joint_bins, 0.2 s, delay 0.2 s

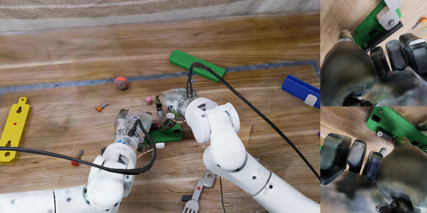R joints -29 -24 -39 -115 -65 -39 56, 554 -41 54, 5 26 -96, -99 14 -1, 21, tips -8 -143 243, -8 -172 243, 5 -144 145, 30 -140 147, 46 -147 132. L joints -4 41 100 -115 29 63 -6, 533 8 21, 24 -1 -97, 97 -5 24, 48, tips -50 137 236, -49 196 234, -22 150 141, 1 149 140, 15 160 128. Camera 29 42 881, 57 -9 -82, -15 -99 0

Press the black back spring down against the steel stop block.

124 139 125 129 119 111 124 0 129 125 126 128 130 127 128 128 128 128 128 128 128 128 128 128 128 128 128 128 128 128 0 128 128 128 128 128 128 128 128 128 128 128 128 128 128 128
